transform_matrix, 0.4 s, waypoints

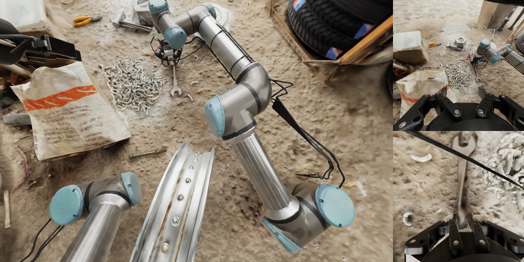R 711 154 6, 1 2 -100, -18 98 2, 34. L 372 336 426, 50 -1 -87, 1 -100 1, 88. Camera 91 -7 734, 27 3 -96, 0 -100 -3
right matrix: -0.983 -0.184 0.009 0.711 -0.184 0.983 0.021 0.154 -0.012 0.019 -1.000 0.006; gripper: 0.034
left matrix: 0.869 0.006 0.496 0.372 0.013 -1.000 -0.009 0.336 0.495 0.015 -0.869 0.426; gripper: 0.088

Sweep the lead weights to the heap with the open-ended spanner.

right matrix: -0.978 -0.209 0.009 0.713 -0.209 0.978 0.020 0.149 -0.013 0.018 -1.000 0.027; gripper: 0.000
